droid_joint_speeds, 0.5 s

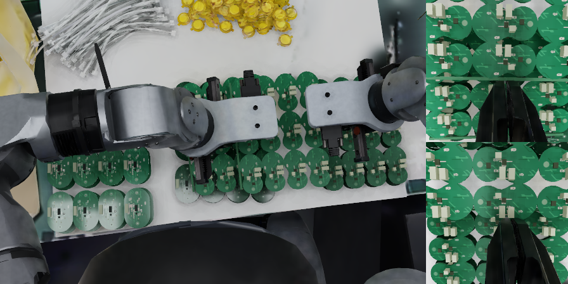R joints -55 -79 73 -12 30 16 47, 217 -161 43, -2 41 -91, 100 3 -1, 0. L joints -77 33 -76 -14 -67 65 -5, 206 -34 42, 1 -39 -92, -100 -5 1, 0. Camera 100 -2 726, 15 -1 -99, -6 -100 0

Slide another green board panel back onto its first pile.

[0.08, -0.11, 0.00, 0.19, -0.01, -0.27, 0.08, 1.00, -0.06, -0.27, -0.01, 0.23, 0.02, 0.02, 0.00, 1.00]
